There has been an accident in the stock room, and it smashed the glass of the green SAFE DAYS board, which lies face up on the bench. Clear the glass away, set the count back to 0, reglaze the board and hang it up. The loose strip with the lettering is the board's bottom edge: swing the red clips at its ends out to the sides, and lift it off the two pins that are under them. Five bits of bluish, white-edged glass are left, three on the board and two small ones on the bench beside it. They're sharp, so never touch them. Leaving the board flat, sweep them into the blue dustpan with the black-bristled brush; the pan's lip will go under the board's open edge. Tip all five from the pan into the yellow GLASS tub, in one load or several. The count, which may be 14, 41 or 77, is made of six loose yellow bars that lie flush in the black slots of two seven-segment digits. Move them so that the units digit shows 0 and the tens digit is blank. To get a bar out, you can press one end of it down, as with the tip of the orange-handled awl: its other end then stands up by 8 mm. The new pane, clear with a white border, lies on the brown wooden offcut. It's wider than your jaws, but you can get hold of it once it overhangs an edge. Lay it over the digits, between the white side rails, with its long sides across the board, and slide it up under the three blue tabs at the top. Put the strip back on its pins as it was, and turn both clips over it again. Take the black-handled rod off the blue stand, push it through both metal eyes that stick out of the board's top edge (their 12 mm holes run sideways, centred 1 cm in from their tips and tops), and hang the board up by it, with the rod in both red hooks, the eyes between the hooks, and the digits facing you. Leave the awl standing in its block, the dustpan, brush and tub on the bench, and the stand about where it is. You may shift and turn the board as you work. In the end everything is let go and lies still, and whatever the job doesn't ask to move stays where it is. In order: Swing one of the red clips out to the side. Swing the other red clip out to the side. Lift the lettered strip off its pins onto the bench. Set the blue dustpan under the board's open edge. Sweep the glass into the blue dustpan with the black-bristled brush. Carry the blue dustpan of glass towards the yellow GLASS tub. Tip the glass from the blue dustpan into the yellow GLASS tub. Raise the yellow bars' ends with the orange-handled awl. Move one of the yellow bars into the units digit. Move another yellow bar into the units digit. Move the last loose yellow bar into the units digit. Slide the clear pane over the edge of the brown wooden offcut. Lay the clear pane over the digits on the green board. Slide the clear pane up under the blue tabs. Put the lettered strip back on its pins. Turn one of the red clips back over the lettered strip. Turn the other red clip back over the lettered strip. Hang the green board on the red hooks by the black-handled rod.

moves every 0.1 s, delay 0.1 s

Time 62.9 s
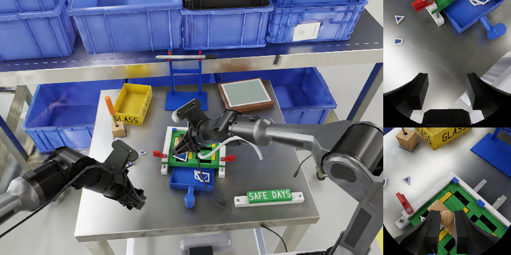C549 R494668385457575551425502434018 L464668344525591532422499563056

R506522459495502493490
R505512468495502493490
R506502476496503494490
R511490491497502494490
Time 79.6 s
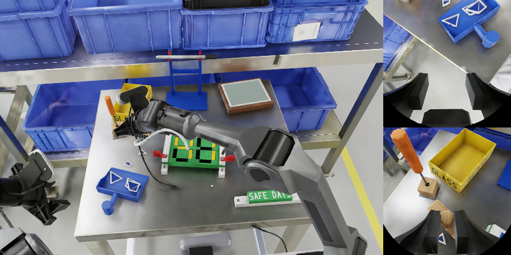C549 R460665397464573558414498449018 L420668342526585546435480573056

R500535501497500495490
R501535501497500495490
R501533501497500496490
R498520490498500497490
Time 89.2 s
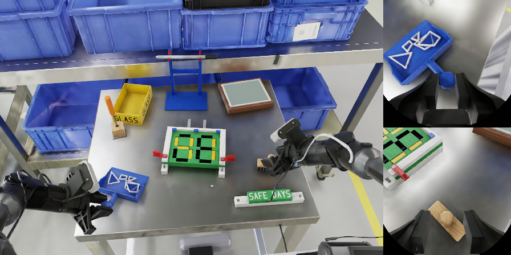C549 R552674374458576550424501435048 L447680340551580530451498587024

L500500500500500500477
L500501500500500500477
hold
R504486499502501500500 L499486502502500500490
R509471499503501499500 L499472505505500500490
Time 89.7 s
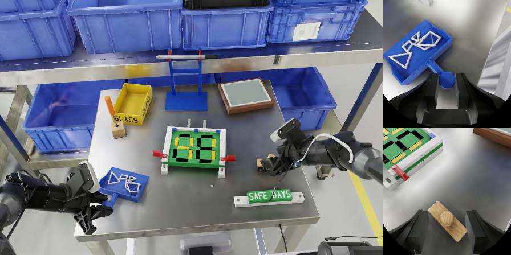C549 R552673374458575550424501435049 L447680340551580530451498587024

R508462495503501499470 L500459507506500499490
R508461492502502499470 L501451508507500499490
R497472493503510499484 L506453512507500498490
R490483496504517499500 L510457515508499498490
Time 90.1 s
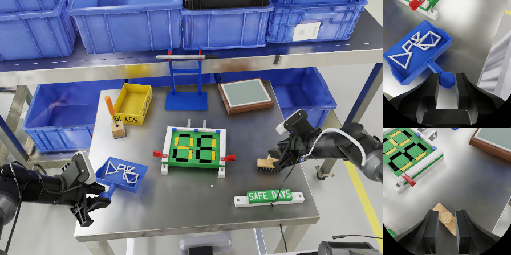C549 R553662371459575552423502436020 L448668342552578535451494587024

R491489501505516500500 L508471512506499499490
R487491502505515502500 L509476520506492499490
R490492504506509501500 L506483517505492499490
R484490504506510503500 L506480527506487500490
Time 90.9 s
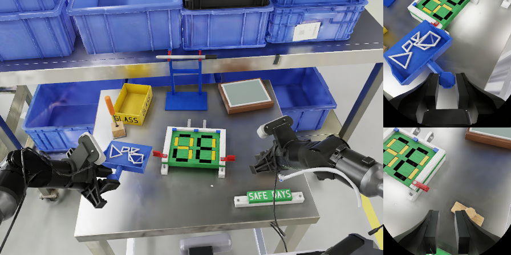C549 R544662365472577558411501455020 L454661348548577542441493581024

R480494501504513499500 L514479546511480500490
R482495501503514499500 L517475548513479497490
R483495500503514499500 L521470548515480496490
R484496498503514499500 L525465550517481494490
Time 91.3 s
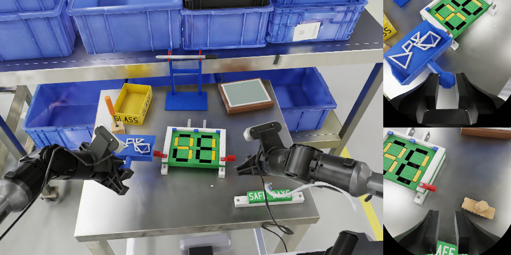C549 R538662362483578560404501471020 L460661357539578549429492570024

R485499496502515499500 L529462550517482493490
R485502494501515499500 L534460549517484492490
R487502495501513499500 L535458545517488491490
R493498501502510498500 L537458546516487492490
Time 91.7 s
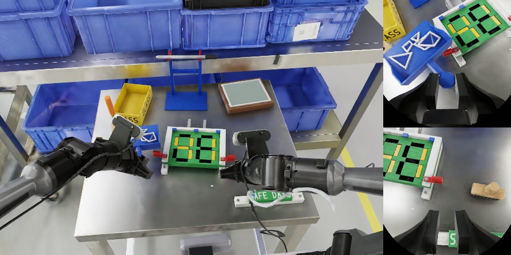C549 R532665356495582557400499492020 L468662367526578558414491550024

R499495507503507498500 L540459547515485493490
R503493510504503497500 L531460538514490493490
R503493511505500496500 L528458539514489494490
R504493511506499496500 L529456541514488495490
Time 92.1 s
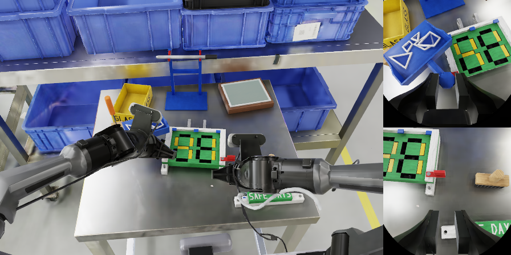C549 R530666354497584555400497499020 L476661377515576563406491533024

R504493512507498496500 L526456538514490495490
R504493512507498496500 L523454540515489495490
R503493511506498496500 L522451544515487495490
R502495508505498497500 L518451539515489496490
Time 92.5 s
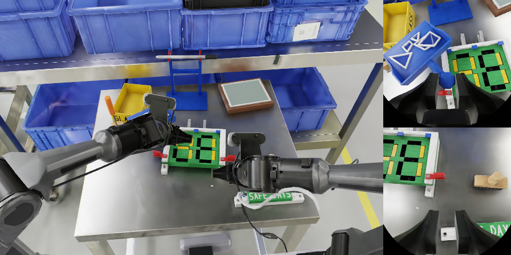C549 R531665356499582557400499499020 L483659387503575566401492514024

R501496505503499498500 L511450542515490496490
R501498503 L505448546515490496490
L500446551516491497490
L495445552516492497490
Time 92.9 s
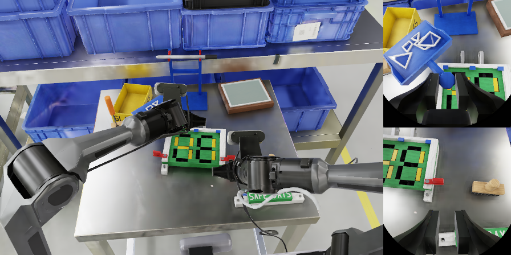C549 R531664357499581559400501498020 L487658396496575566400494501024

L490445549516492498490
L489444544516494498490
L489443539516496498490
L490444534514496497490
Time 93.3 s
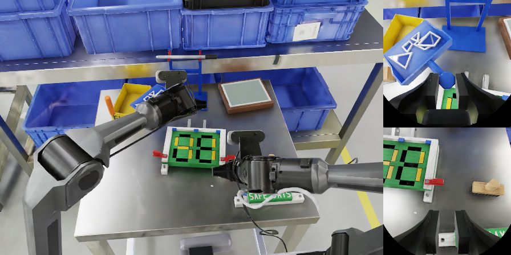C549 R531664357499581559400501498020 L486658407488574566401495488024

L490444530513495496490
L490444526512495496490
L490444522513497497490
L490444521513498498490
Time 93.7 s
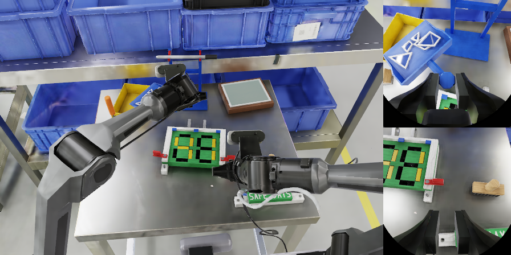C549 R531664357499581559400501498020 L486659413485577562402497480024

L490444521513498498490
L490444522513498497490
L490445522513498497490
L489443521514499498490
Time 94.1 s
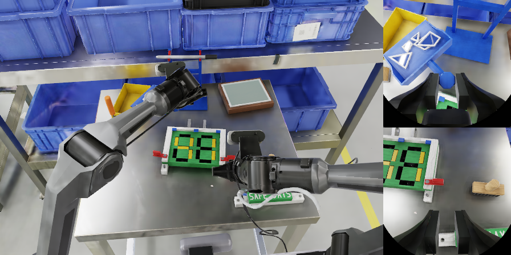C549 R531664357499581559400501498020 L486661415484579559403499476024

L489442518516500499490
L489440516517501500490
L489439516517501499490
L489439516517501499490
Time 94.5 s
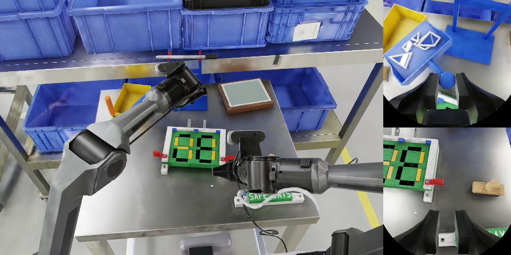C549 R531664357499581559400501498020 L486662416484581557403499474024

L489439516517501500490
L490443514516501500490
L491451512514501500490
L493467509510501501490
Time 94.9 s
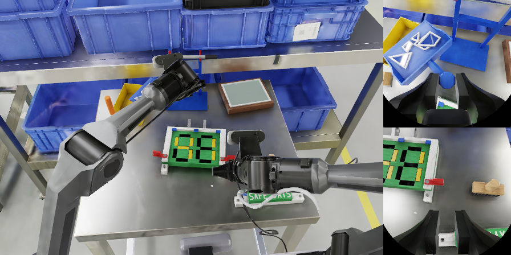C549 R531664357499581559400501498020 L485653418485576563403502474024

L496483506506501501490
L499495503
hold
hold
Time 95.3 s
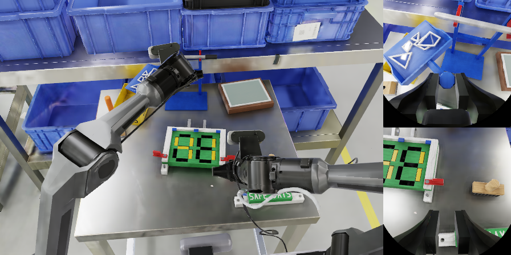C549 R531664357499581559400501498020 L483646420485571568403503475024

L500502500
L500502500
L500502499
L500502499
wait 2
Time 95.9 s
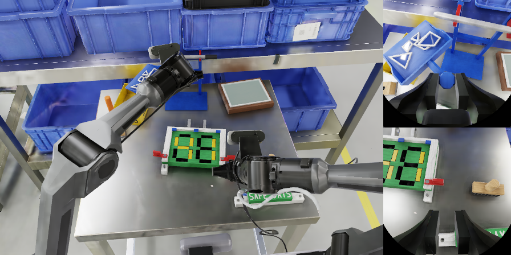C549 R531664357499581559400501498020 L483647420485571568403503476024

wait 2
L500509500497500496490
L499519500495500492490
L500526501493501486490
L500529502492501483490
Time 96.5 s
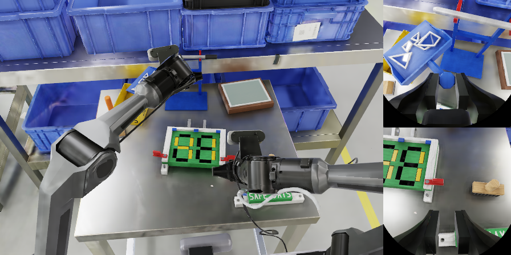C549 R531664357499581559400501498020 L483650420488573567403506476024

L501525502493501482490
L503520502494501484490
L503507502496501483490
L504495502498500481490
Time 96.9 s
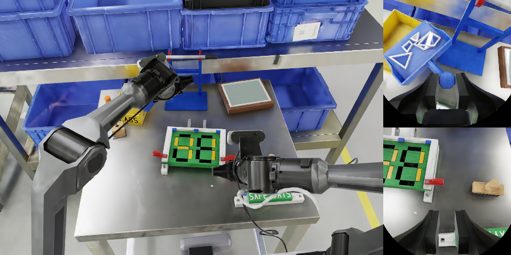C549 R531664357499581559400501498020 L480658421499579562406520474024

L502486502500499479490
L501481503501499478490
L500480504500499478490
L500480505500498478490
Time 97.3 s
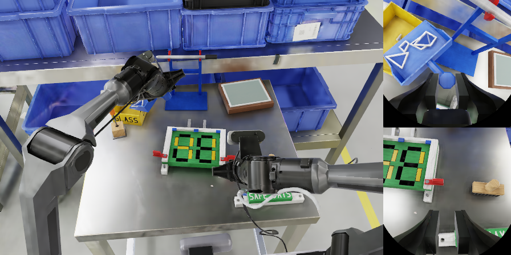C549 R531664357499581559400501498020 L478655421512578562411536472024

L498481505500498479490
L496480505500498481490
L498483505499499485490
L501487505499500488490
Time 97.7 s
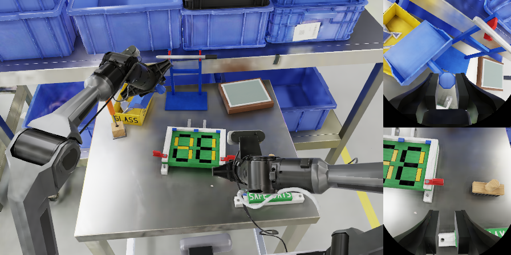C549 R531664357499581559400501498020 L473650422522575562419549469024

L504490503498501490490
L504490503498501491490
L504489503498501491490
L506490504498500491490
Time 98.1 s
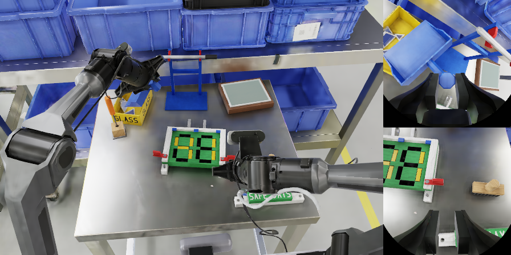C549 R531664357499581559400501498020 L470648423525576561420551468024

L509493503499500492490
L512496503499500492490
L513498502499501492490
L513498502499501492490
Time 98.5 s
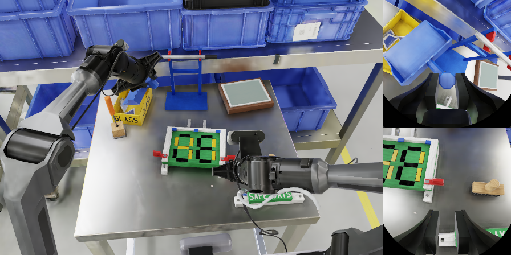C549 R531664357499581559400501498020 L469647423525576560421552468024

L513498503499500492490
L511498502500500493490
L508498502500500495490
L505498502500500497490
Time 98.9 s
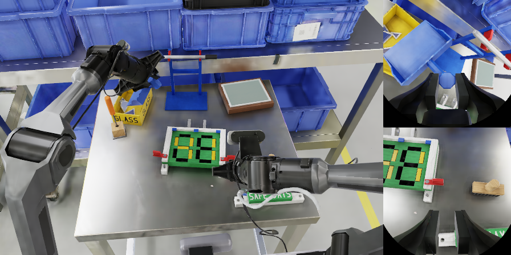C549 R531664357499581559400501498020 L471647423529575560423555468024

L502498502
L501498501
hold
hold
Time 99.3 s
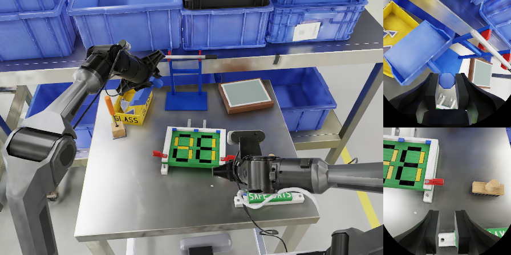C549 R531664357499581559400501498020 L472646424530575560424556467024

L506502496501501508490
L512504492502503517490
L515505490502504523490
L512506489502503527490
L508511479503504526490
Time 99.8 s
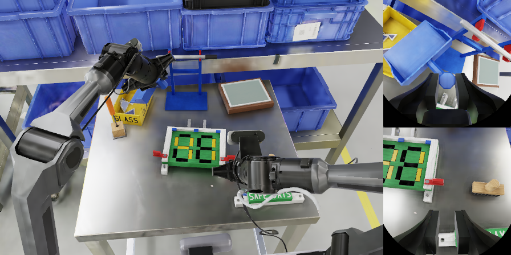C549 R531664357499581559400501498020 L477646422521577560415545472024

L506515470504506525490
L502515471503505520490
L501514470504506518490
L499515469505507519490
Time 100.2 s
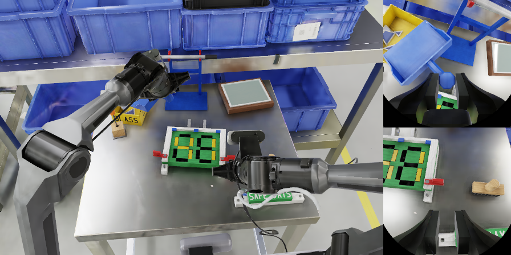C549 R531664357499581559400501498020 L482652412507579561405524480024

L498515470504507519490
L497517468504507520490
L496518466504507522490
L494516470504506521490
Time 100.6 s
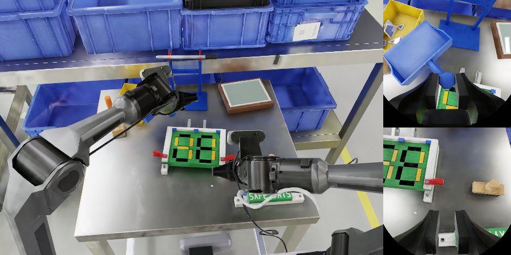C549 R531664357499581559400501498020 L484656402502578562401511489024

L487515469504508520490
L480515467503510521490
L477515468502510520490
L473515468501510516490
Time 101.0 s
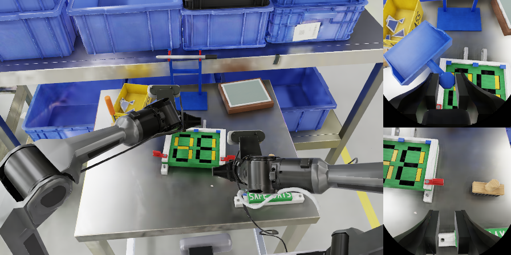C549 R531664357499581559400501498020 L484660391498577563400497500024

L468515468499509512490
L464516468498510511490
L468514476498508511490
L468516474497508510490
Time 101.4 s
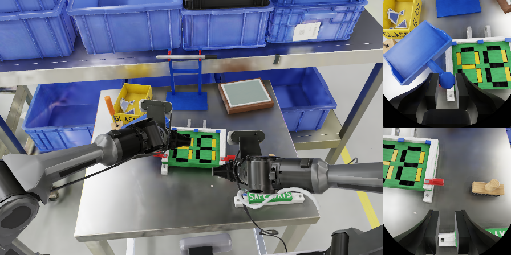C549 R531664357499581559400501498020 L479662379502578563401494512024

L467518470496508509490
L465520465495509508490
L471519473496507509490
L472520473495507509490
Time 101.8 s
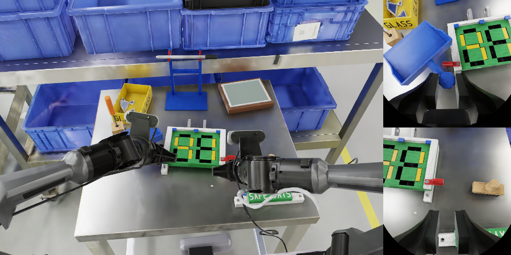C549 R531664357499581559400501498020 L472662369509579561403495522024

L470520469494508508490
L467522464493510507490
L473522472494508508490
L475524472494508507490
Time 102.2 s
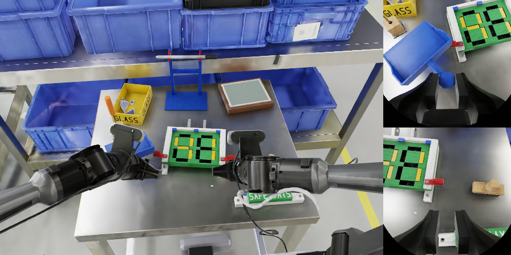C549 R531664357499581559400501498020 L466663359516580557405497531024

L476525471494508506490
L476527470493509506490
L483525479493507506490
L489529487495504505490
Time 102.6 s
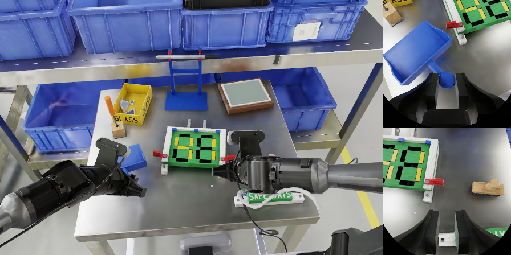C549 R531664357499581559400501498020 L460665349522581554408499540024

L492533492497502504490
L493535494497501504490
L494530496497500505490
L495527498497500505490
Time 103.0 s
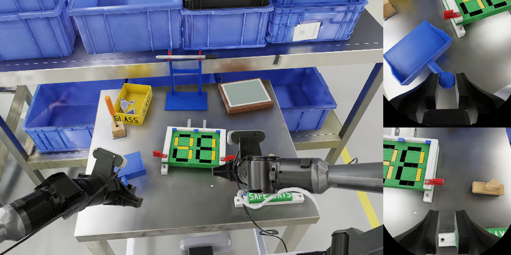C549 R531664357499581559400501498020 L459670347525580555409500541024

L495526499498500504490
L496527498498501504490
L496528498497501505490
L495525498496501506490
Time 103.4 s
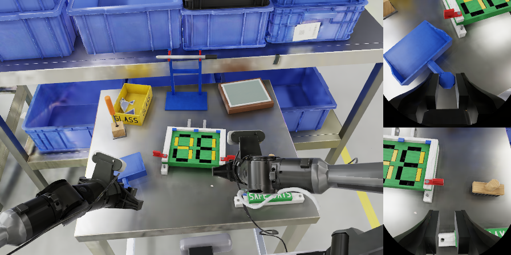C549 R531664357499581559400501498020 L460672348526578557408502540024

L496526498496501505490
L496528498496501505490
L495527497496500506490
L495524497495500507490
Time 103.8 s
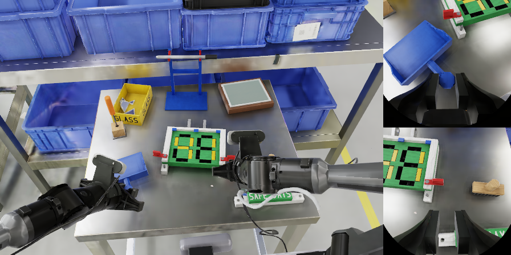C549 R531664357499581559400501498020 L460674348528576559408503540024

L494522496495501507490
L495521495494502507490
L495521495494502507490
L495522495494502507490
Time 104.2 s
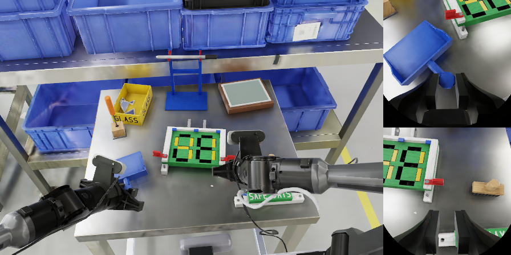C549 R531664357499581559400501498020 L460674349527576560408502540024

L495519496495501506490
L496512497497500504490
L498505499
L499502500
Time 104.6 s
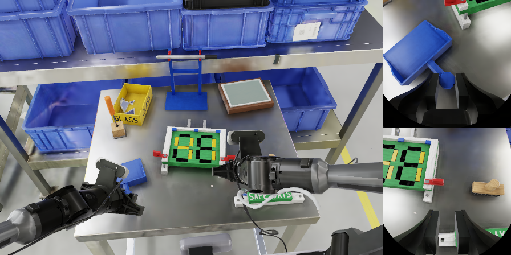C549 R531664357499581559400501498020 L459679348524579556408500540024

hold
hold
hold
hold
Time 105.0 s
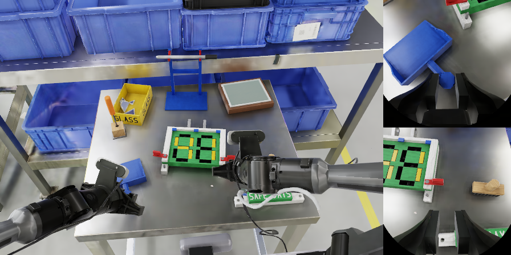C549 R531664357499581559400501498020 L459679348524580556408499540024

hold
hold
hold
L499500500500500500527
L499501499500500500527
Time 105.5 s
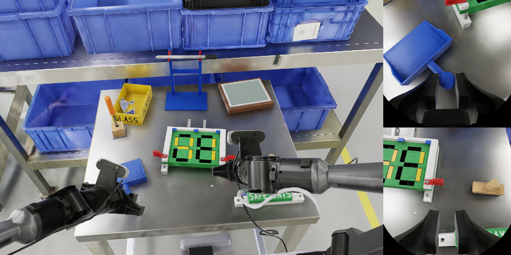C549 R531664357499581559400501498020 L459679348524580556408499540026

L499501499500500500521
hold
hold
hold
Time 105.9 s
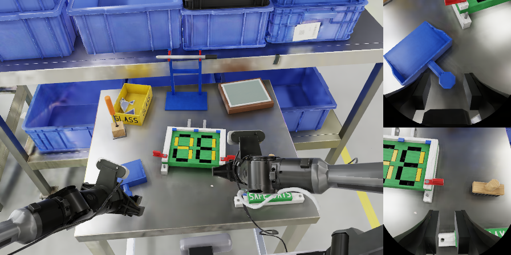C549 R531664357499581559400501498020 L459679347524580556409499540049

hold
L502484500501500499500
L504469500502501497500
L501457500
L498452499501500499500
L493456512501496499500
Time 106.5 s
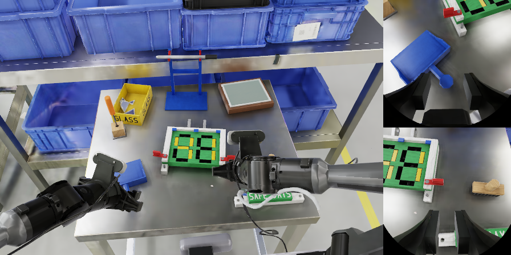C549 R531664357499581559400501498020 L459670348526578557409499542049

L488461526502493498500
L488467535504493497500
L491472537505494497500
L492476538505494497500
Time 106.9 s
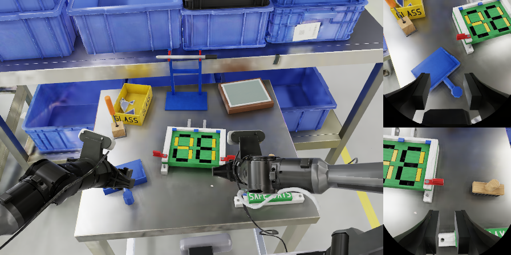C549 R531664357499581559400501498020 L455658355522575562406499535049

L496480532505495496500
L495477534507495496500
L493474537507494496500
L492471541508494495500
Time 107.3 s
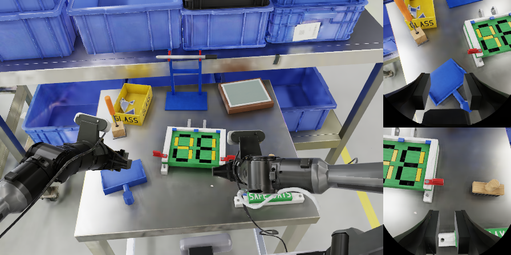C549 R531664357499581559400501498020 L451654366518574565404499528049

L495475532507495496500
L495474532507495496500
L493472535508494495500
L490468540509493495500
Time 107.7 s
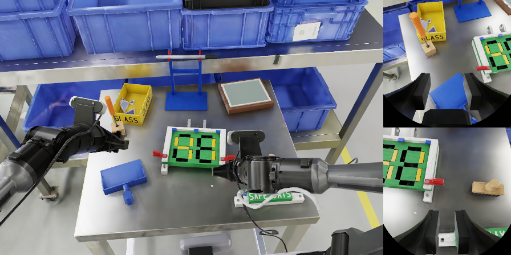C549 R531664357499581559400501498020 L448650375516571568403499523049

L494472530508495496500
L493473531507495496500
L490473536507494497500
L488473538507493497500
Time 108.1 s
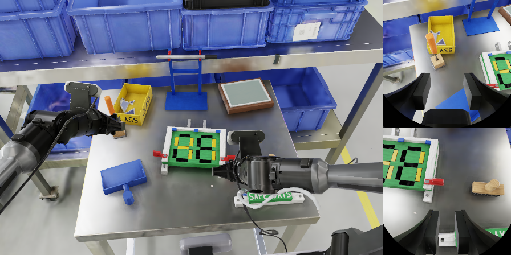C549 R531664357499581559400501498020 L444645385512568572402500517049

L491480535505494497500
L493487531504495498500
L495490526504497498500
L496488520505497498500
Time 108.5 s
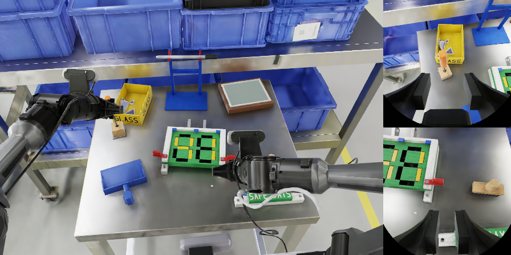C549 R531664357499581559400501498020 L441645395509569572401501511049

L499487515505498498500
L500487513506499498500
L501487511506499499500
L501486511506500499500
